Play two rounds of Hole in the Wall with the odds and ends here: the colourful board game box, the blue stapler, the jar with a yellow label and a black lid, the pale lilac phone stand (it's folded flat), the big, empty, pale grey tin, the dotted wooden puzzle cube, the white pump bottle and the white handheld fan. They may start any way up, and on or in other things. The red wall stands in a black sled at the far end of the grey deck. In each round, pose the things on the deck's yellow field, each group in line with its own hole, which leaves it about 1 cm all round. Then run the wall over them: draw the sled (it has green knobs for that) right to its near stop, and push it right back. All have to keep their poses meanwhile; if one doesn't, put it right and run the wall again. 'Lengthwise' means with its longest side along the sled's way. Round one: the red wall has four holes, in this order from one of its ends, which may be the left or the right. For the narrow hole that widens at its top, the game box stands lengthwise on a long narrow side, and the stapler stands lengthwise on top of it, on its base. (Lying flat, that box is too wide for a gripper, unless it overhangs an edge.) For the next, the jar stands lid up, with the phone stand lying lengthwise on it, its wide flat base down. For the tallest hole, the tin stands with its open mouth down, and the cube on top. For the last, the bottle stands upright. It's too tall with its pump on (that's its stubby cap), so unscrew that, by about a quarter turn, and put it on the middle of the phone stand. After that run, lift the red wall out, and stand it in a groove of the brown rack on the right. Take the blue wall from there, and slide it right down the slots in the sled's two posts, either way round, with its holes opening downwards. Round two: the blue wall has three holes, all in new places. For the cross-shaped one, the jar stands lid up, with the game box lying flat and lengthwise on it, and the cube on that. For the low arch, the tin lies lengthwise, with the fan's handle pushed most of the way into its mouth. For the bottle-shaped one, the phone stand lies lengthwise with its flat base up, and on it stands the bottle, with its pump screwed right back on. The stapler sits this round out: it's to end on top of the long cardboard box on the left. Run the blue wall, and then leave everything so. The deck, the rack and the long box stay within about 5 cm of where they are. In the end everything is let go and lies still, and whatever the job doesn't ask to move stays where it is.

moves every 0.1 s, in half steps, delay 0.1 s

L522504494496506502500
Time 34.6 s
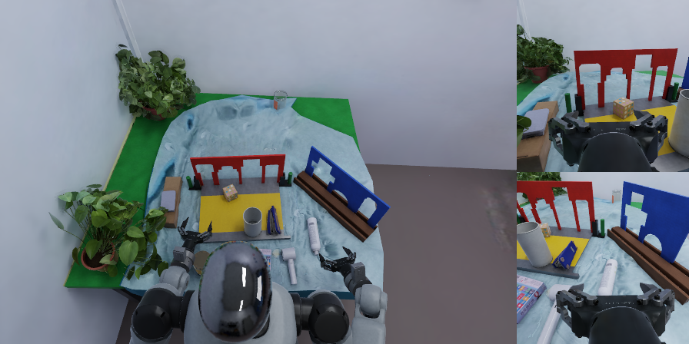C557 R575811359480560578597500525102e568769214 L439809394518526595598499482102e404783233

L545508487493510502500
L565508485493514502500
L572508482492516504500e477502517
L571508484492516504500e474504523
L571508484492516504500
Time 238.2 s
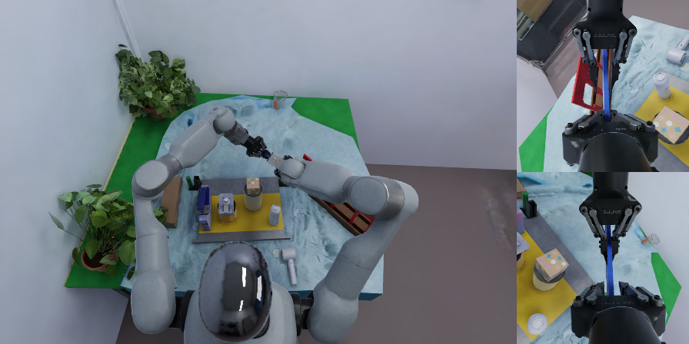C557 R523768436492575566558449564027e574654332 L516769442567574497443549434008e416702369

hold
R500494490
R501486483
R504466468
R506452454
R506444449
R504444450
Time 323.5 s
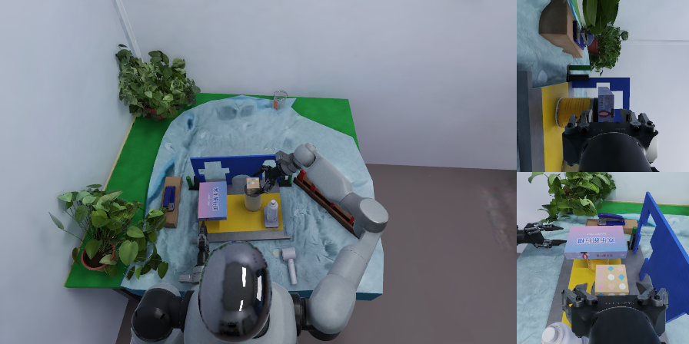C557 R494801428430571498496499600091e592736354 L441814389493497600498400497054e405786237

R495512496498500499460
R503504500500500500460
R503502500500500500460
R503502500500500500460
R503502500500502500460
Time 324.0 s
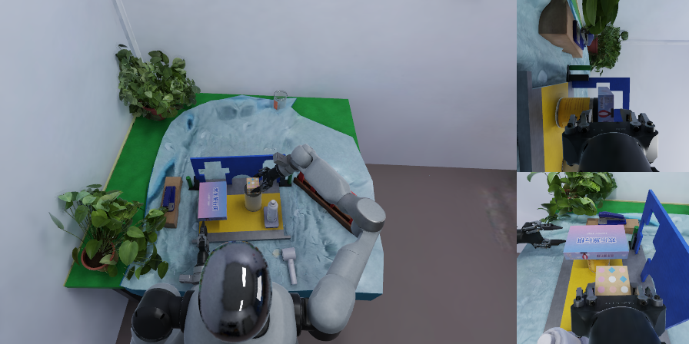C557 R492802427430571498496499600056e591737354 L441814389493497600498400497054e405786237

R503502500500502500460
R503492500
R503480500
R503470500
R502468501
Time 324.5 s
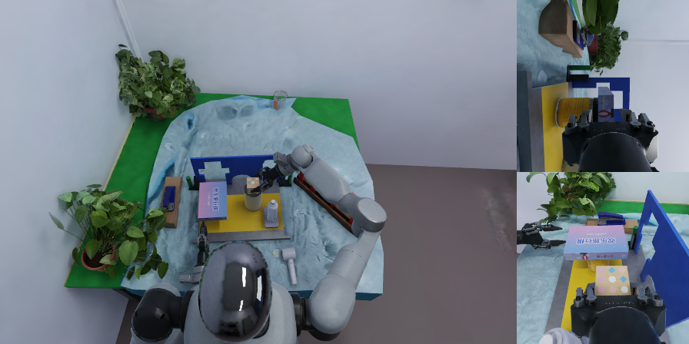C557 R492801427430571498497499600056e591736354 L441814389493497600498400497054e405786237

R503474500
R503478500
R503482500
R501484498
R501484498
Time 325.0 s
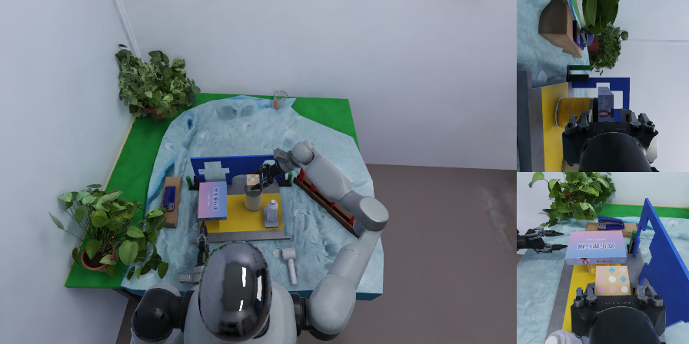C557 R492796427430571498497499600056e592734354 L441814389493497600498400497054e405786237

R503484500
R503484500
R503490500
R501494498
hold
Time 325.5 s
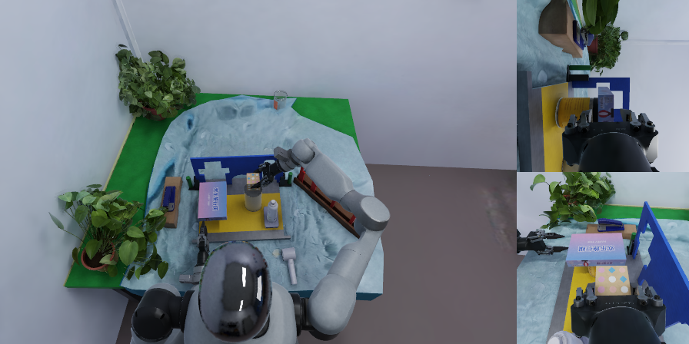C557 R492793427430571498497499600056e592733354 L441814389493497600498400497054e405786237

hold
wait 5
R478502496 L510494500499508507540
R456504491 L522488502497514513540
R431506485 L529486502497518518533
R422508480 L532486502497520518514
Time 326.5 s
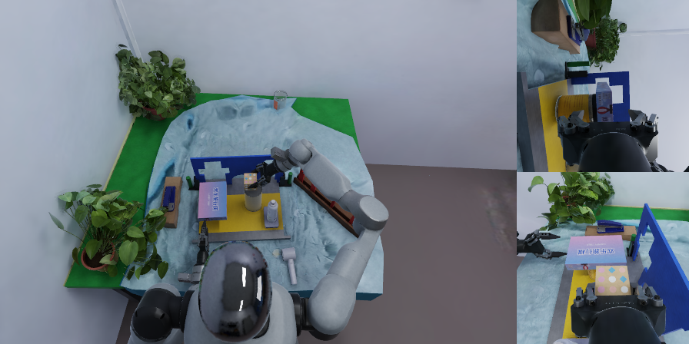C557 R488793427430571499498499600056e591733355 L444813389500498600505400498089e401785238

R425508480 L530488500497520518500e472486504
R426508481500498503490 L531490499498520516500e475488503
R425508480e465524513 L527492501498518516500
R428508479 L526494502498518519500
R425506480 L529490502498518519500
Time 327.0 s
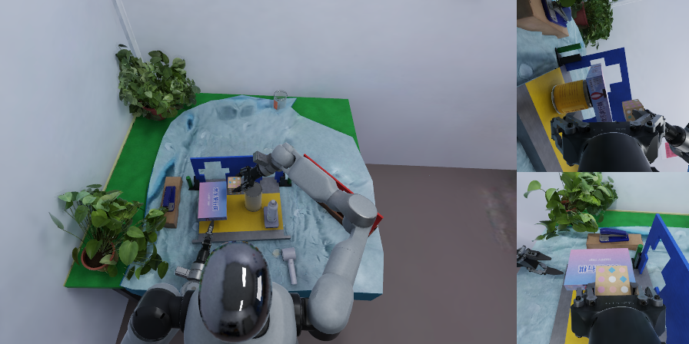C557 R470795423429571499497499600056e583737359 L451811389517503598521402499097e391781241

R423508481499498502490 L533490500498520519500
R425508480 L531490499498520516500
R428512482 L532490502498520519500
R427514484 L534490501498522522500
R440512486 L529490502498518516500
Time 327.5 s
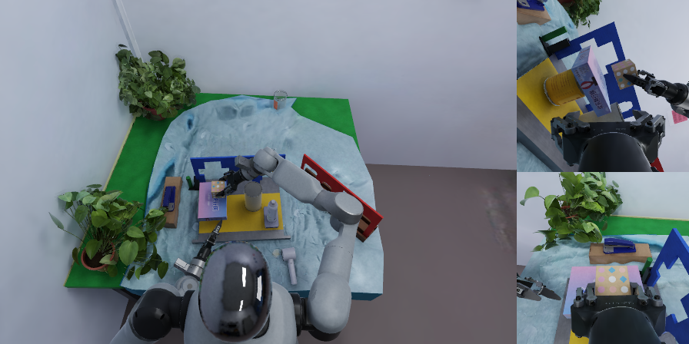C557 R453797418429570498496499600056e574740362 L459810389533510594537407496097e381777247

R465526490 L531492499498520519500
R486540499500500503490 L540492498497526523500
R496544499 L543488500498530526500
R498536499e494502501 L543488500499530527500
R498518499e496490505 L542488497499528527500e474492550
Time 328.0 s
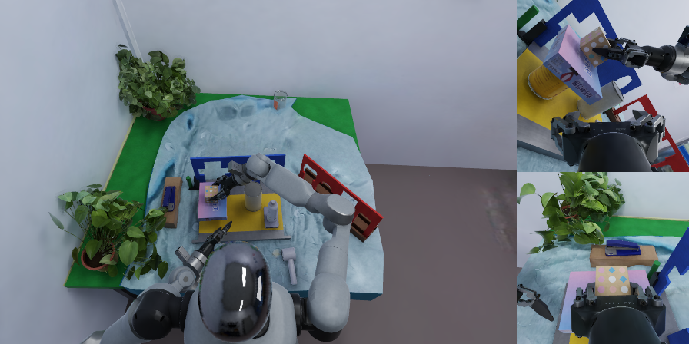C557 R446803417428569497496500600056e569744363 L469809388550521584554417489097e371773258

R499508502 L542490497496528528500e478496551
R499502502501500498522 L542488497498528526500
R497502500501500498522 L540488498498528526500
R497500500500500500520 L539492495498530526500
R497502498500500500507 L538490497499530527500
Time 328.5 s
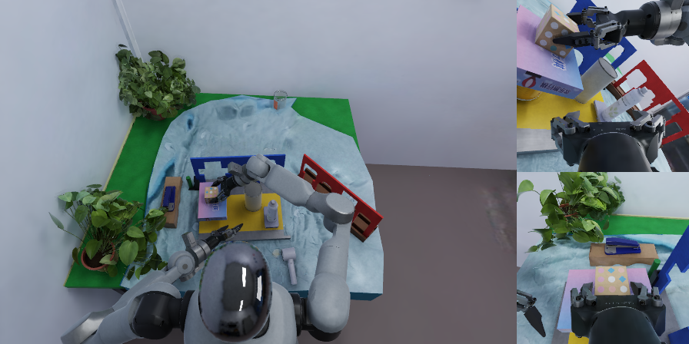C557 R447804417428569498496499600071e569743363 L478809387561536570568430478097e366771270

R498502499 L536492500499528527500
Re496486505 L537490501499526527500
R498504499e498484506 L534490501501526528500
R502506501 L537486498501526528500e508500600
R500504500 L530484500501524531500e510492609
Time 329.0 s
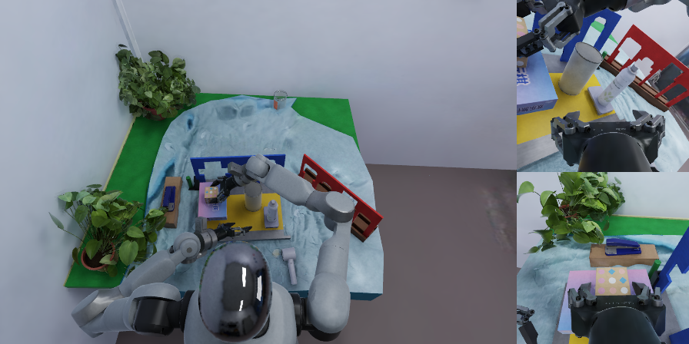C557 R446804417428569497496500600077e569741364 L488808385565556552576449459097e367773291

L523484500501522534500
L518478496500520533500
L512472494501520534500e491402642
L498470493502520537500e492376638
Re498486503 L493468487502520537500
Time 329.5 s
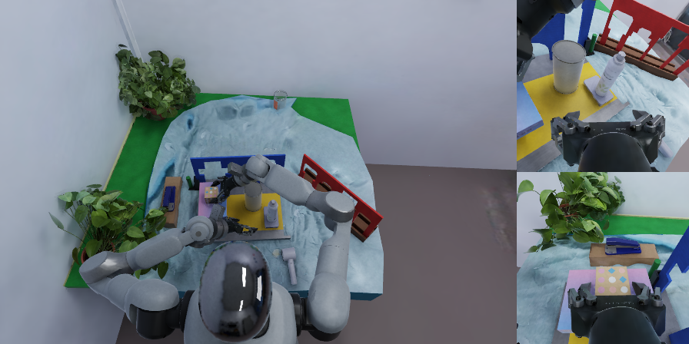C557 R446805417428569498496500600077e569741364 L493805384555573540579470447097e368764319

Re496484505 L484464485503520535500
L485464483502520530500e512364580
L486474492502514520500e508392552
L488480493502510514500
L489486489500508513500
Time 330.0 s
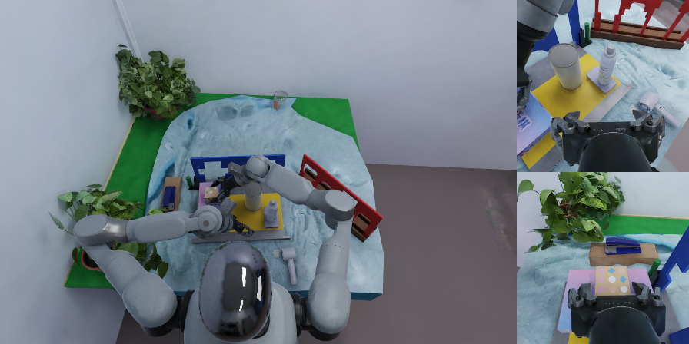C557 R446805417428570498496500600077e569738364 L489798379539586533575491434097e369733342

L491484493501508511500e508430519
L493486492501508508500e507434513
L492488494499506507500
L493490492499506507500
Re498488503 L494490495501506506500
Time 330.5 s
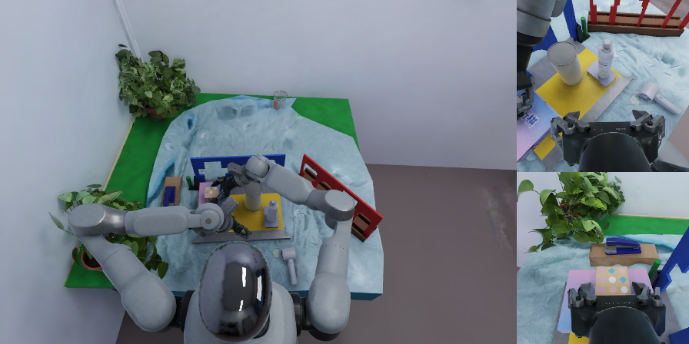C557 R446805417428569498496500600077e569738364 L487795377534589531571497430097e371719345

Re498486503 L495490496501504506500
L496494495501504506500
L500496497e508466503
Le504476501
hold
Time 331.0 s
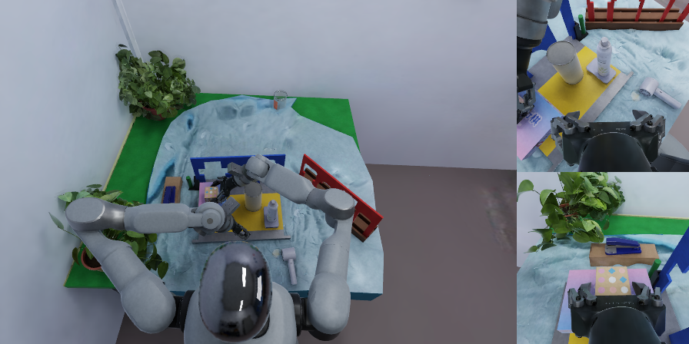C557 R446805417428569498496499600077e569737365 L486793376531590530569500428097e372711346

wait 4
R504496501
R512490501
R526476502 Le506466499
R540464503 Le507456498
R548454504 L496500502
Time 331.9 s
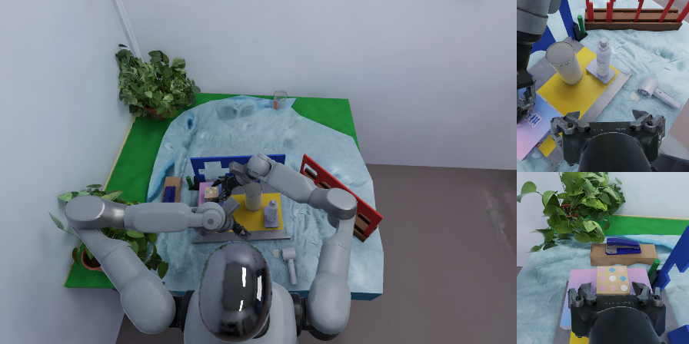C557 R449802417428570497496499600077e571735364 L486793376532590530569500428097e373707346

R550452504
R555454494501492498513 Le507466498
R559456485504484495513 Le510456497
R541470489505488496510 L498498503
R543482480506484495500
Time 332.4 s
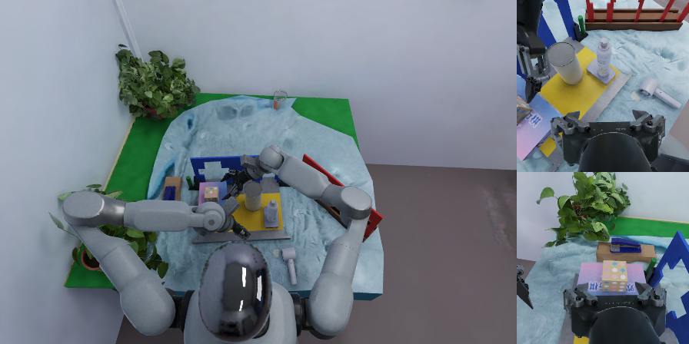C557 R461791415429571494490498599088e580728362 L486793376531590530569500428097e375699346

R555490462508474493500
R548488474506480495500 Le512462497
R550494475506480495500 Le515452497
R557500463508474493500 L495500504
R550502471505480494500
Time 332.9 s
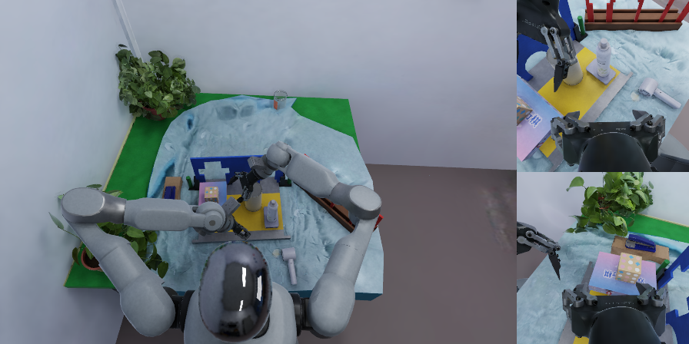C557 R472789408435574485470493595090e585722359 L486793376531590530569500427097e377693345

R550504471505480494500 Le512472497
R557508463508472493500 Le515462497
R550504471508478493500
R549506470506480492500 L499506514505496496500
R557510463508474493500 L502510527508494493500
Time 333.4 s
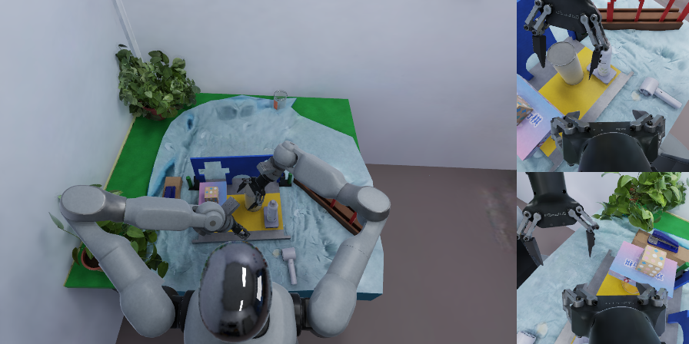C557 R485790400443579477451489586090e590719357 L486793376532590531569500428097e378688345

R548510471506480495500 L498512519505494494500e503494500
R549514470505480494500 L500516533510490490500e502502501
R557516463506472492500 L501518551520488488500
R549514470505478494500 L497522536513490490500
R548516471506480495500 L500522536511490489500
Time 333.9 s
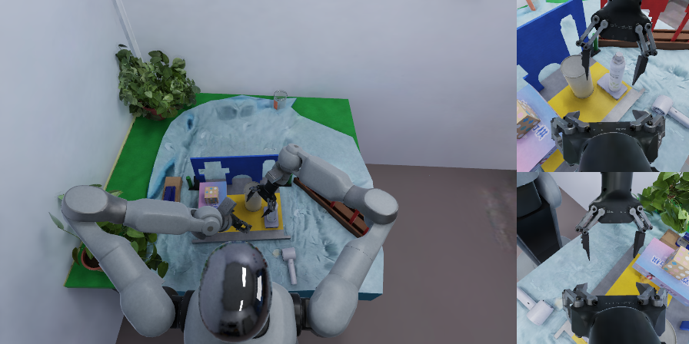C557 R497793392453583471433488573090e595717354 L487796386537582543574502433097e378691345

R555522464508474493500e519474485 L504520551518488486500
R547518468505478494500e513468487 L497522540513490490500
R546520470508478493500 L498522539511490489500e491546508
R553528468508474493500 L501520554517488485500e494556511
R543524470505480494500 L498520542513488490500
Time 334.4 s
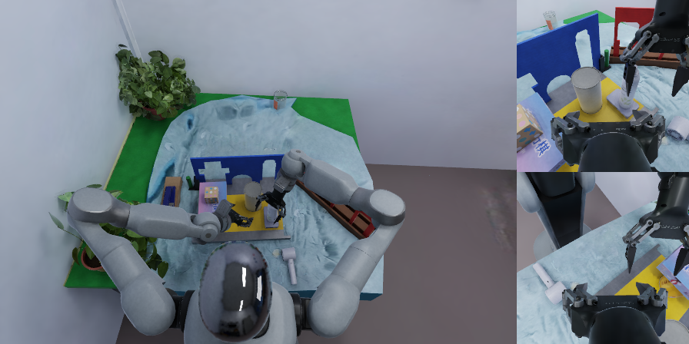C557 R508798384464587468418487556090e598712351 L488799397541571557580502440097e377700348

R543526470505480494500e509476489 L499520544513488490500
R551534466508474493500e510472487 L504520554518488486500
R546530473508478493500 L498524542513490490500
R539532472505478494500 L498524542513490490500e506550512
R543540470508474493500 L501522554518488486500e510560513
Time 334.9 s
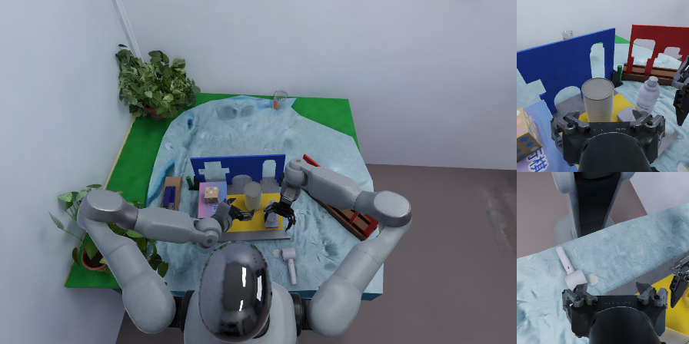C557 R519805378475591467408489537090e601709348 L489803409543557570585501448097e378710352

R535534474505480494500 L497524543513488490500
R533540470504478495500e504494495 L497514520505494496500
R538550474508472493500e502496497 L498502506
R532542475505478494500
R523542477504480495500
